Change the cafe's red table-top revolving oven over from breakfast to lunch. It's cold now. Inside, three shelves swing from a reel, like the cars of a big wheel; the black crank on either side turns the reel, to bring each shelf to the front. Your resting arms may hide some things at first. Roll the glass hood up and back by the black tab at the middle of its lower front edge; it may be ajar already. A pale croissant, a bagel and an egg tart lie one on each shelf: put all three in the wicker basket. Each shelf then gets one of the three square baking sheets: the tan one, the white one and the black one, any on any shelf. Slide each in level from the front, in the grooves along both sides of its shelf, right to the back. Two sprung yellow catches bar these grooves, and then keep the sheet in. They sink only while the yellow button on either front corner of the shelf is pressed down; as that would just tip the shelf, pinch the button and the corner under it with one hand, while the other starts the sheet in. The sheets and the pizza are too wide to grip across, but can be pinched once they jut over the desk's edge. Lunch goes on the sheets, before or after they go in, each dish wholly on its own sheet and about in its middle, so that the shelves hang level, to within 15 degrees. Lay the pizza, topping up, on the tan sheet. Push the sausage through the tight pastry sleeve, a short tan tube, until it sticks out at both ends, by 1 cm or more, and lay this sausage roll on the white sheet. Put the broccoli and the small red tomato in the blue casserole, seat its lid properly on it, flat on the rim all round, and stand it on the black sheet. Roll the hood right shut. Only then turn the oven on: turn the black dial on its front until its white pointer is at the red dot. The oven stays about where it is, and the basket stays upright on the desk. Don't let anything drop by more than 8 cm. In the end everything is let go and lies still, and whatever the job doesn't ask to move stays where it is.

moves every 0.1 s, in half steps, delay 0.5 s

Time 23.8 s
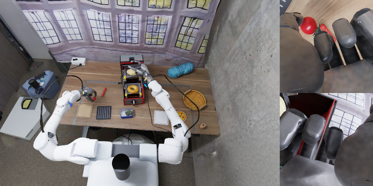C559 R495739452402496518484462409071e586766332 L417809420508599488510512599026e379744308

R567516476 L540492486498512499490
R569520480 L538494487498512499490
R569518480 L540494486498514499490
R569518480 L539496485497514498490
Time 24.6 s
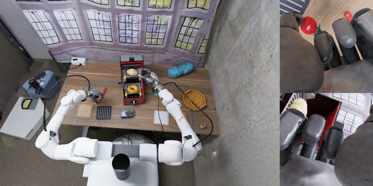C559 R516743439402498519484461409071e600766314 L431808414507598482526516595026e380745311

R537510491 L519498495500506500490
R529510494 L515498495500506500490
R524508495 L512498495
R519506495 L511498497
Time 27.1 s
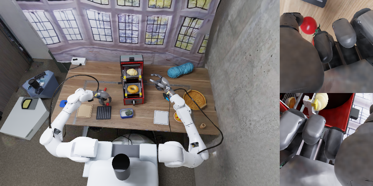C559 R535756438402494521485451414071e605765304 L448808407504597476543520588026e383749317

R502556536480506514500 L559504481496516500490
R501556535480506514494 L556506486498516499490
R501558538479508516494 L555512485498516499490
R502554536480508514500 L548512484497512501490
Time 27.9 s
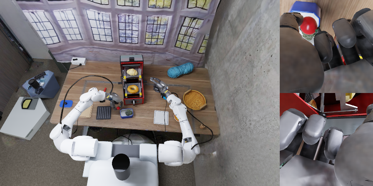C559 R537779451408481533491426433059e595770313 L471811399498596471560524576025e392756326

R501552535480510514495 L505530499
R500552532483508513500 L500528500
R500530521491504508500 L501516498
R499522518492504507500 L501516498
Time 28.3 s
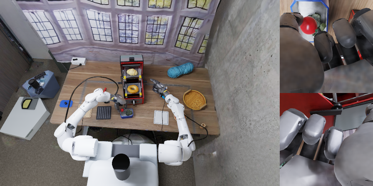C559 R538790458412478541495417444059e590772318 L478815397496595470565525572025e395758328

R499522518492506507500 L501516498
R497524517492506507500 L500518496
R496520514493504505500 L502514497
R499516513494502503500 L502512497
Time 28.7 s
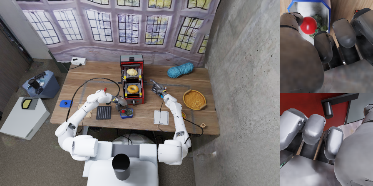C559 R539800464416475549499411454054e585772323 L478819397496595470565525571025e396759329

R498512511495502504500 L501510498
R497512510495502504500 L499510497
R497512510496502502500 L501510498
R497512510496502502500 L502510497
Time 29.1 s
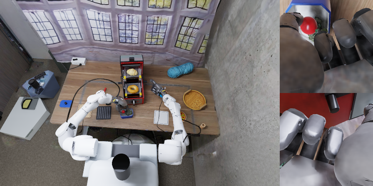C559 R539804466419475553501409459054e582772326 L478822397496595470565525571025e397759329

R497508505 L501508498
R498504503 L501504498497500501514
L501502498498500499514
R496498502 L500500500500500500511
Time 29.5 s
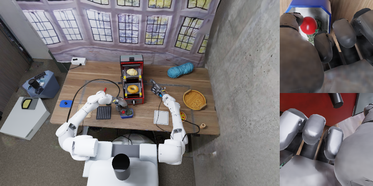C559 R539807468421474555503408461054e581772328 L478823397496595470565525571025e397760329

R496498502
R496498502
R497500501
hold
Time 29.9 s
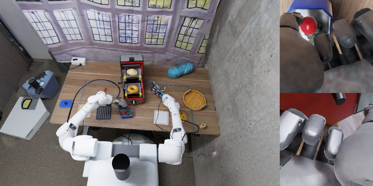C559 R539808469421475556503407462054e580772329 L479824397496595469565526571031e397760329

hold
hold
hold
hold
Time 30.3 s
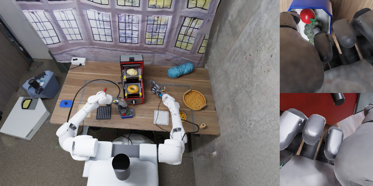C559 R539808469421474556504407462054e580771329 L478824397496595469565526571033e397759329

L502470501
L500440500502500497500
L500422507503500495500
L496446507
L499454506507496483500
L498450503512492468500
L488458500514490464500
L488470497513490466500
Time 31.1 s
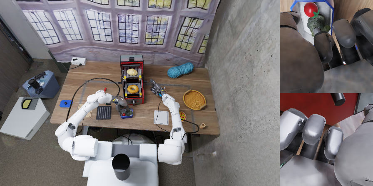C559 R539808469421474556504407462054e580771329 L479815396497595469566526571033e395758328

L490480494511492465500
L490484497511492465500
L487488499509488464500
L487488502509488464500
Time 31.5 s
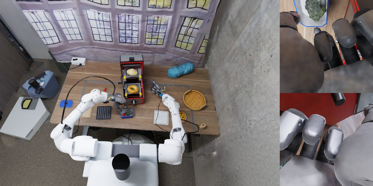C559 R539808469421474556503407462054e580771329 L479805398516596477566507575033e390756323

L486492508504486465500
L484492516499482465500
L482494527495480465500
L482496531489480466500
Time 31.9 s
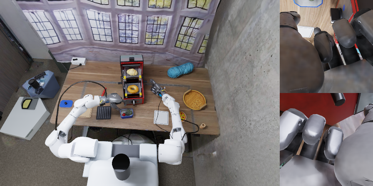C559 R539808469421474556503407462054e580771329 L478799398542590488560483578033e387756313

L481500537486480469500
L482502538483480469500
L483504541480480470500
L483504546479480472500
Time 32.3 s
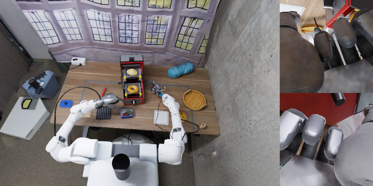C559 R539808469421474556503407462054e580771329 L476796401564576495544468584033e389761307

L482506547477480475500
L484508548475482476500
L484508548475484476500
L484510548475484476500
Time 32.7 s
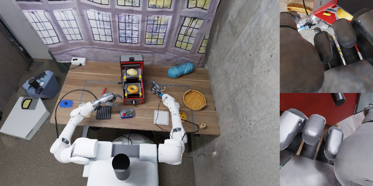C559 R539808469421474556503407462054e580771329 L473795409581559498525470592033e394765306

L483508550474484473500
L485510549474484473500
L485510549477484473500
L485508549479484472500
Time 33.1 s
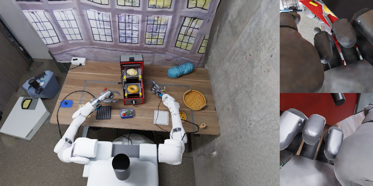C559 R539808469421474556503407462054e580771329 L469795419590543500508484598033e398769308

L484510548479484472500
L484510548478484471500
L485510547478484471500
L486508545478484471500
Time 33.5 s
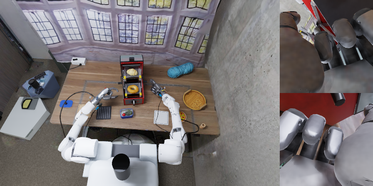C559 R539808469421474556503407462054e580771329 L465796429597525505495502600033e402771311

L484508544477486473500e516506512
L484508544477486473500e515504511
L488508541477484473500
L491510536477484473500
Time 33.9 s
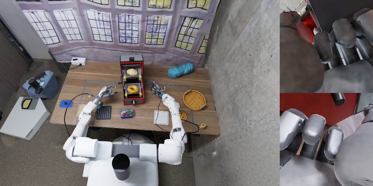C559 R539808469421474556503407462054e580771329 L462798439599505513486520597033e408774314

L490508533477486473500
L489508531474486473500
L490508529473486475506
L492506526473488475506
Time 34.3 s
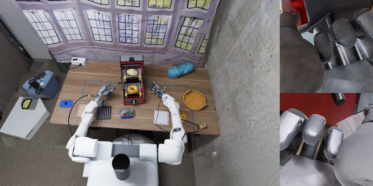C559 R539808469421474556503407462054e580771329 L459800448596488525482540590033e411776315

L493510519472488477506
L494510515471488479500
R487500499 L497510512471486479505
R476500498498502499500 L498510511470484480500
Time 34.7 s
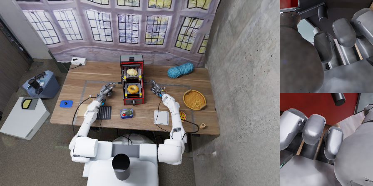C559 R539808469421474556503407462054e580771329 L457802455589476538483560578035e414777315

R465498496 L505510512471484479506
R465494496 L506508513473484480505
R467496497 L520508514476486482500
R471496497 L529500514481488485500
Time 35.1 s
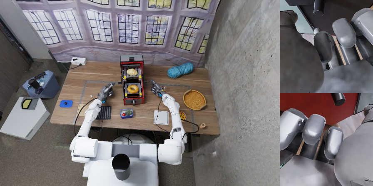C559 R539808469421475556503407463054e579772329 L455805458581472552488578562042e416778315

R479496497 L526498511487492490500
R485496498 L522496506496496495500
R488496500 L518496506
R488496500 L519498504
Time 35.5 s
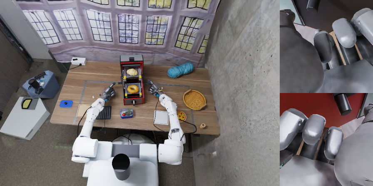C559 R532808468422476557502407463054e577773328 L457808460571474566494590543047e420779315

R491496499 L517500503
R491496499 L515502502
R491496499 L515502502
R491496499 L515502502
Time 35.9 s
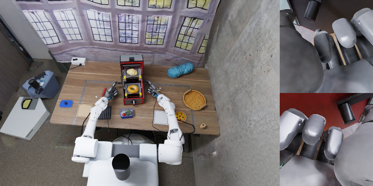C559 R529808468421475557503407464054e576774328 L462808462567474570496593538047e425780316

R493496500 L511502502
R496496500 L504502500
R497496501
R499496502
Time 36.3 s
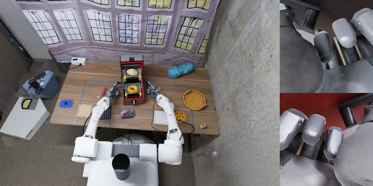C559 R527808468421475557503407463054e575774328 L466808462567474570496593538047e426781316

R499496502
R499496502
hold
hold
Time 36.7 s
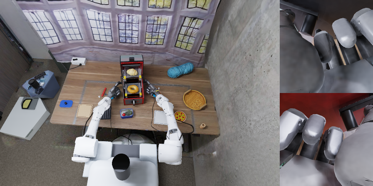C559 R527808468421475557503407463054e574774328 L467808462567474570496593538047e427781316

hold
R500496500502500501460 L500500500500500500460
R500496500502500501460 L500500500500500500460
R500500500501498503483 L500500500500500500487
R500500500501498503494 L499500502500500500495
R500500500500500500494 L499500502500500500495
R500500500500500500494 L500500500500500500495
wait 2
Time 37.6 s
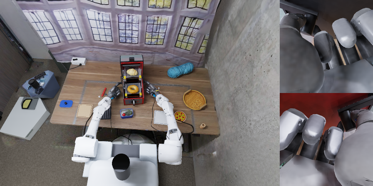C559 R527808468421474556503407463016e574774328 L467808462567474570496593538016e427781316

R501500491 L500500493
R502500485 L502500485
R502492476 L501494478
R502488473 L502488473
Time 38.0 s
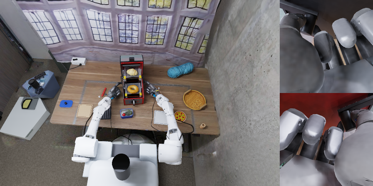C559 R527808468421474556503407463016e575774327 L467808462567474570496593538016e427781316

R502482473 L502482473
R502478473 L502478476
R501474478 L501474478
R502472480 L502472480
R500468484 L502470485
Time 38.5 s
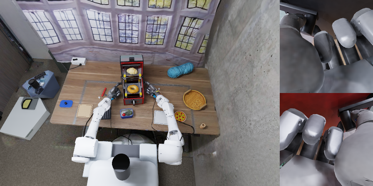C559 R527806465422474556503407462016e576776324 L467806459567474570496592538016e427782313

R501466487 L501468487
R501464491 L501464491
R501464494 L500464496
R499468497 L499470497
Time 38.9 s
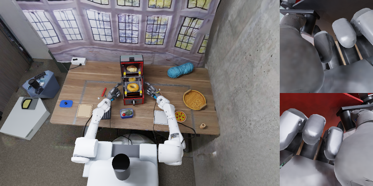C559 R527802461421475557503407463016e578777320 L468802455567474570496593537016e426782309

R501472498 L500474500
R500482500 L499482502
R500488500 L499488502
R500490500 L499490502
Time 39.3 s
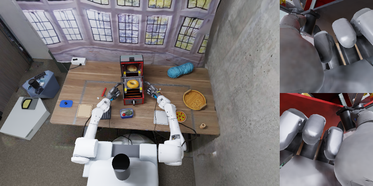C559 R527796459421475557503407463016e579777318 L468796453567475570496593537016e425782308

R500490500 L499490502
R500490500 L499492502
R500492500 L499494502
R500492500 L500494500
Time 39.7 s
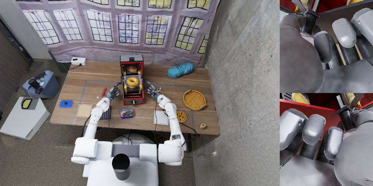C559 R527794458421475557503407463016e579777318 L468794453567475570496593537016e425782308

R500492500 L500494500
R500494500 L499496502
R500496500
hold
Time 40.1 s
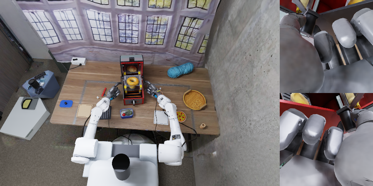C559 R527794458421475556503407463016e579777318 L468794453567475570496593537016e425782308

hold
hold
R500496500500500500514 L500500500500500500514
R500498500500500500511 L500500500500500500513
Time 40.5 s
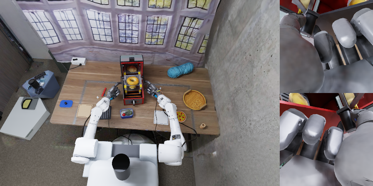C559 R527794458421475556503407463016e579777318 L468794453567475570496593537016e425782308

R500498500500500500523 L500500500500500500526
R500502500500500500520 L500502500500500500522
R525506501502498497517 L471512490498502503517
R547506502501498494510 L442514485499504506509
R545508503500500493505 L447512488499500506500
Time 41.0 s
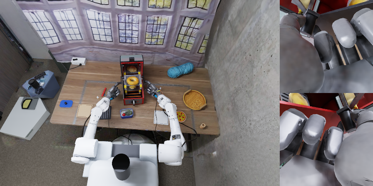C559 R527793458421475556503407463021e579777318 L468793453567474570496593537022e424782308

R535502499505494484500 L454512476501506519500
R532504493510486475500 L456512461501516531500
R536504493511486469500 L437514461504516537500
R528506491512484468500 L438516467504516537500
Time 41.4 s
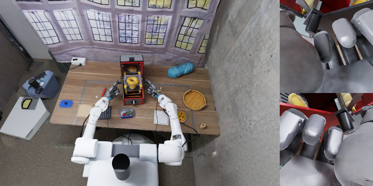C559 R531793458420475555503408462047e582776318 L463792452568474568496592539049e421781307

R519502488513482466500 L440524472502518536500
R519500490513484466500 L437526477502518536500
R516494493512484468500 L430530481502516536500
R513492494512482468500 L433532480501516538500
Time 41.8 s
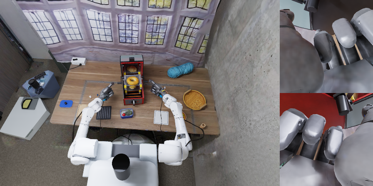C559 R538793457414484548493410456048e589772319 L453792447577485562483589543049e410777304

R510488494512482468500 L433530480502516536500
R507488495513482466500 L432528482502518536500
R503484495515482467500 L430530481502518536500
R503482495514482469500 L432528482502516536500
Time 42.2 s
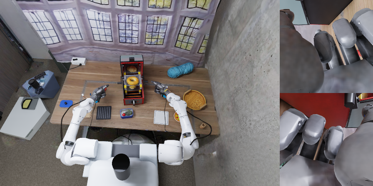C559 R542793455407501536479418447048e597766320 L441795443586503551468581549049e397768302

R502482497512482468506 L433532480502516536500
R501480498512484468506 L433532480501518535500
R498476499514482469500 L433532480501518535500
R497476498514482469500 L433530480502518536500
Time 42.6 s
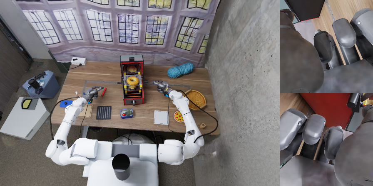C559 R543790453405520524469429436048e603760322 L428798440588524540455568558049e387759302

R497476501513482466500 L434532478502518533500
R496476500513482466500 L432534477502516533500
R497474501514482469505 L431532479501516535500
R498476499514482469505 L431530479501518535500
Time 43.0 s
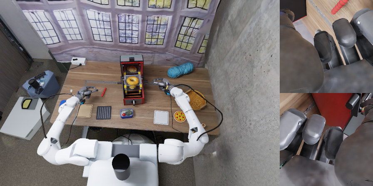C559 R543786452409539515463443427053e607753325 L415801438584545530448553567049e381749302

R498476499512482468500 L431528479502518533496
R496474500512482468500 L431530479502518533500e498496499
R497472501514482469500 L431532479501518535500e501504498
R497474501514482469500 L431524483503516532500
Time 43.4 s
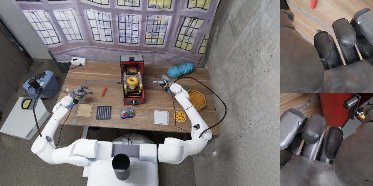C559 R542781452419558508462459417055e610746328 L403805434574564521446537576049e377742302

R497476501514480469505 L432518486504518533500
R496474500514480469505 L431520483502518533500
R497474501512482468500 L432524482502518533500e502508504
R496474500512482468500 L431522483502518533500e504514505
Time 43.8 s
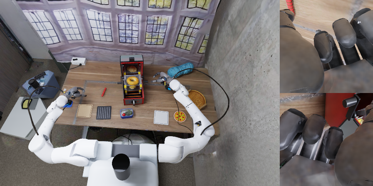C559 R542777452433574504466474410057e612740331 L390810431557581512451522584049e376738303

R496472500514480469500 L434518487505518528500
R497472501514480469500 L431514488505518531500
R497474501514482469505 L431520483503518532500
R496474500513480470505 L434522483502520533500e505506512
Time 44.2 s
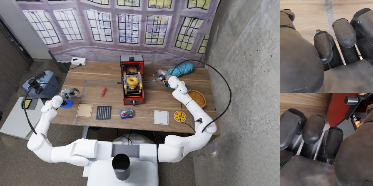C559 R541772451451587503475489404060e613734334 L377813428536593507461508592049e375737304

R497484501508488482500 L458514489501510519500e506516506
R501486503507490483500 L468506495503506511500
R501488498507490481500 L460508493503512518500
R497482501508488482500 L458512489502512520500
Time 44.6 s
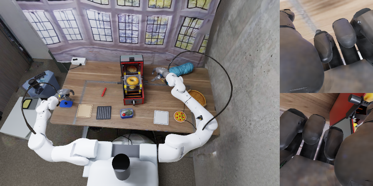C559 R541767451471596505487502401063e613729337 L364816425516598507474497596049e376737306

R499488502504492489500 L474510492500506512500
R499492502503494490500 L479508492499504509500e505512503
R501494503503494490500 L477510491500506512500e505514503
R499492502505494491500 L479504497502504508500
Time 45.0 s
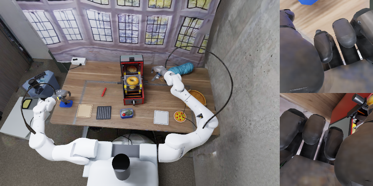C559 R540764450484598508497508400064e613726339 L356818423502600508484493598049e376738308

R499492502504496493500 L482502499501504505500
R499494502504496493500 L484506495500504507500
R499494502504496493500 L482508494500504507500
R497494501502496492500 L482508492500504507500
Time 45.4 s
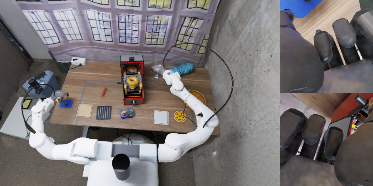C559 R540762450491599510504511401064e613724340 L351820422493599508491491599049e377738309

R497494501502496492500 L483510493499502506500
R497496501 L490506494e504512500
L496506495e504512500
hold
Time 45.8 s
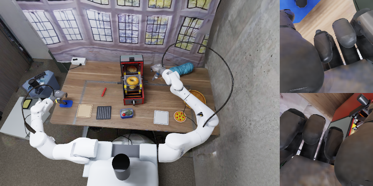C559 R540761450496599513507513401064e613723340 L348819422488599510495489599049e377739310

L497504498
L498504496
L498504496
L499504497
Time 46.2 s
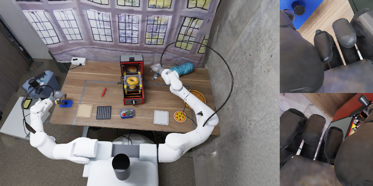C559 R540760450499599513509513401064e612723341 L346820421485598510496490599049e377739310

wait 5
R471504497503500502500
R441506494506500501500 L500502500
R418514485506498501500
R447514488
R451514488503498502491
R442512492506500501491
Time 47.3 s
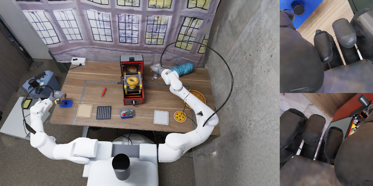C559 R539760451499599515508515401064e611724342 L346820421486598510496490599048e377739310

R419514484506498501500
R448514486 Le504512500
R451514488502498501495 L501510498e507516504
R442512492504500500494 L502514504
